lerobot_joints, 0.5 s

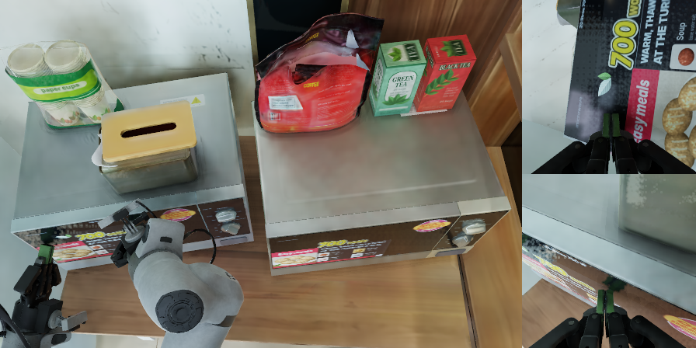R joints 42 54 32 -74 -57 170 34, 350 618 243, 25 75 -62, 95 -32 -1, 0. L joints 138 54 -43 -124 -87 98 -99, 213 771 209, 86 28 43, 40 15 -90, 0. Camera 236 157 1122, 37 31 -88, 55 -83 -6
{"right_j1.pos": 42.0, "right_j2.pos": 53.7, "right_j3.pos": 31.8, "right_j4.pos": -73.7, "right_j5.pos": -56.8, "right_j6.pos": 169.9, "right_j7.pos": 33.6, "right_grip.pos": 0, "left_j1.pos": 138.4, "left_j2.pos": 54.3, "left_j3.pos": -42.9, "left_j4.pos": -123.9, "left_j5.pos": -86.8, "left_j6.pos": 97.5, "left_j7.pos": -98.8, "left_grip.pos": 0}

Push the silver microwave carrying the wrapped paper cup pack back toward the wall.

{"right_j1.pos": 42.6, "right_j2.pos": 56.9, "right_j3.pos": 31.6, "right_j4.pos": -67.7, "right_j5.pos": -56.5, "right_j6.pos": 167.9, "right_j7.pos": 31.3, "right_grip.pos": 0, "left_j1.pos": 134.7, "left_j2.pos": 55.3, "left_j3.pos": -44.0, "left_j4.pos": -120.8, "left_j5.pos": -89.7, "left_j6.pos": 100.6, "left_j7.pos": -99.2, "left_grip.pos": 0}
